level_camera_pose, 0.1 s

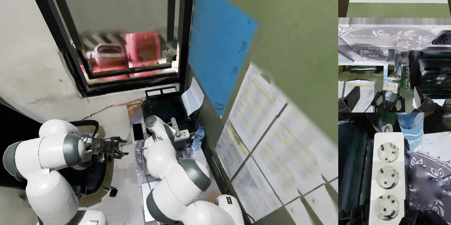R 34 1027 675, 33 89 31, 27 23 -93, 56. L -250 1031 595, 87 44 23, -26 0 97, 89. Camera 1175, 1 75 66, 100 -2 0
R508757419533589531527523407056 L438758399587544523474500597089

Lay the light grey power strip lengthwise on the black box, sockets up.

R507756420533588533528524407016 L438758399587544523475500597089
